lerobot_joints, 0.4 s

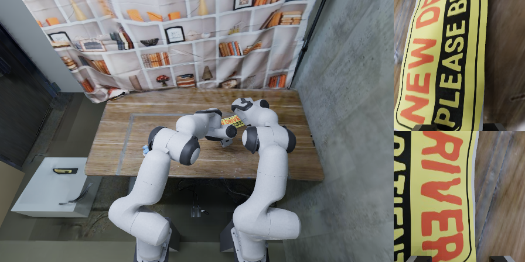R joints -7 56 5 -87 43 160 -113, 751 -292 29, 40 27 -88, 81 36 47, 42. L joints -25 48 -9 -96 70 147 19, 598 -110 35, 50 18 -85, -75 -40 -53, 32. Camera -131 18 1225, 53 1 -85, 1 -100 0
{"right_j1.pos": -6.9, "right_j2.pos": 55.7, "right_j3.pos": 4.7, "right_j4.pos": -86.5, "right_j5.pos": 42.9, "right_j6.pos": 159.7, "right_j7.pos": -113.3, "right_grip.pos": 54, "left_j1.pos": -24.9, "left_j2.pos": 48.5, "left_j3.pos": -9.0, "left_j4.pos": -96.4, "left_j5.pos": 70.0, "left_j6.pos": 147.3, "left_j7.pos": 18.5, "left_grip.pos": 41}

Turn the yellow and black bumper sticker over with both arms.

{"right_j1.pos": -6.8, "right_j2.pos": 55.3, "right_j3.pos": 4.5, "right_j4.pos": -87.0, "right_j5.pos": 42.7, "right_j6.pos": 159.3, "right_j7.pos": -113.0, "right_grip.pos": 57, "left_j1.pos": -25.9, "left_j2.pos": 50.8, "left_j3.pos": -9.1, "left_j4.pos": -93.6, "left_j5.pos": 69.2, "left_j6.pos": 145.4, "left_j7.pos": 19.3, "left_grip.pos": 26}
